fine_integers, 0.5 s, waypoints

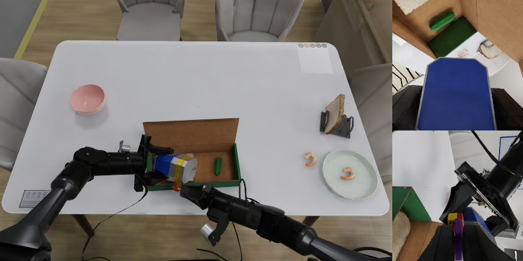R 204 10 203, 41 87 -27, 16 22 96, 4. L 293 69 185, 22 -83 -52, 76 -18 62, 53. Camera -3 -5 896, 49 -1 -87, -1 -100 1
20428,1008,20266,5580,22662,17372,443,29297,6873,18525,18553,10436,-2986,5328

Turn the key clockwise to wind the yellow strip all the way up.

20775,1262,21969,18748,21250,20539,0,29362,6949,18522,18542,10455,-2961,4296
